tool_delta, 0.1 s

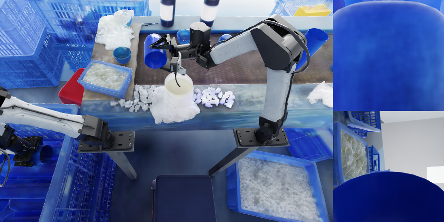R -31 495 529, -98 9 -15, -10 -99 8, 87. L -585 841 230, -5 100 0, 0 0 100, 87. Camera 665, 3 87 50, 100 -3 0

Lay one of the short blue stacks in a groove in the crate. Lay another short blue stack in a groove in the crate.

R502533505492504482485 L522500505500508499486
